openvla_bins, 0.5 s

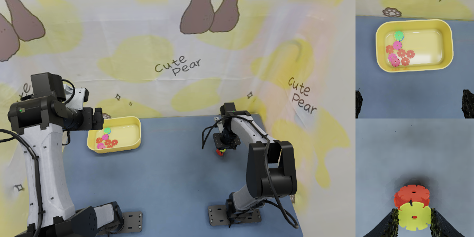R 203 130 861, 0 52 85, 99 -15 9, 31. L -300 10 632, -3 8 100, 100 -7 3, 94. Camera 841, 0 -56 -83

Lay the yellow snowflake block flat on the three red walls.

129 128 128 128 128 128 72 128 128 128 128 128 128 255
